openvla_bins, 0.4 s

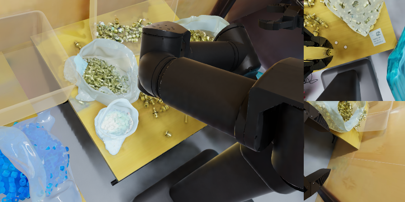R 412 -331 1119, -80 -23 55, 54 -67 51, 94. L 169 26 1003, -16 45 88, 29 87 -39, 18. Camera 884, 25 -46 -85

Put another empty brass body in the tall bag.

128 128 128 128 128 128 255 135 63 110 140 131 99 12
